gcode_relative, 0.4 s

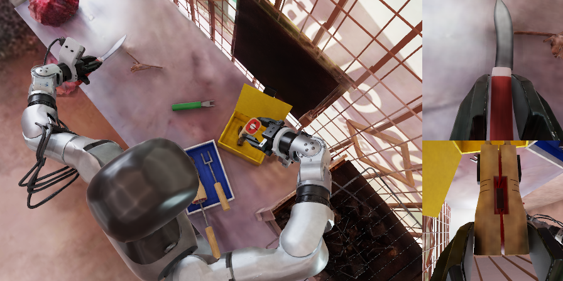R 295 26 174, -16 76 -63, -98 -20 0, 42. L 111 494 42, 79 15 -59, 20 -98 2, 18. Camera 89 -77 867, 16 20 -97, 78 -63 0

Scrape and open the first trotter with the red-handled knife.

T1 G91 G1 X-8.0 Y-2.3 Z-4.1 A0.4 B0.2 C-0.2 S0.0
T2 G91 G1 X32.2 Y-41.4 Z20.1 A-1.1 B-4.2 C-10.0 S0.0
